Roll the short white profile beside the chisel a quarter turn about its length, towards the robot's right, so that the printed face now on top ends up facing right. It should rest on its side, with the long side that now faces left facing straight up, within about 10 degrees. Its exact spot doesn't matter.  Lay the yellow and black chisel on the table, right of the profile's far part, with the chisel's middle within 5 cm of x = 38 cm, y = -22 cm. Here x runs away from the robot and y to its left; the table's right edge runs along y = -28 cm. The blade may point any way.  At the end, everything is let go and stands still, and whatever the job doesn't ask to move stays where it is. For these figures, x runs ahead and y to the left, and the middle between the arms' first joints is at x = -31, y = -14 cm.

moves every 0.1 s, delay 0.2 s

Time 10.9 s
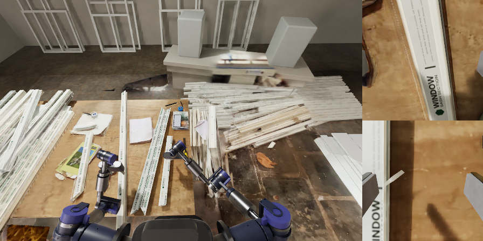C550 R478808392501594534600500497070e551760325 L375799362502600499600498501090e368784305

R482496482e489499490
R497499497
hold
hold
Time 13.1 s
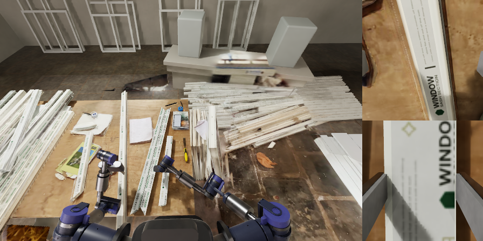C550 R469818380500593538600502495052e548765318 L375799362502600499600498501090e368784305

R503498500501500509490
R506499500500500512490
R507499500501500514490
R508499499501500516490e542524497
R508499499501500517490e545524495
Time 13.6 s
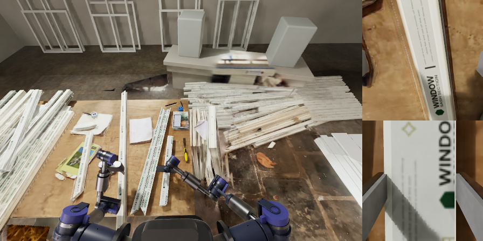C550 R470817380488592538599515496052e556771316 L375799362502600499600498501090e368784305

R509500500501500517490
R509500499501500518490
R509500500501500518490
R509501500501501518490
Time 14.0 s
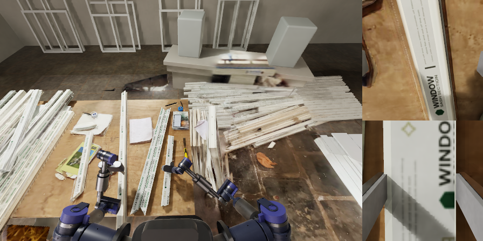C550 R473816380462584539590543497052e575782311 L375799362502600499600498501090e368784305

R508501499501501518490
R509501498501500518490
R509502499501500518490
R508503499501500517490
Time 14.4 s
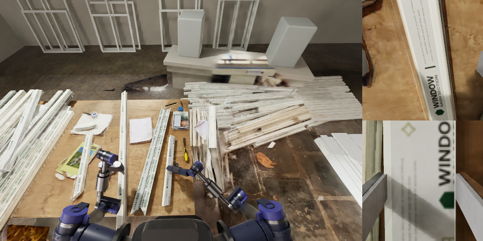C550 R476816379441570540575566497052e591789302 L375799362502600499600498501090e368784305

R508504499501500517490
R509504499501500518490
R510504499500500510490
R511503500
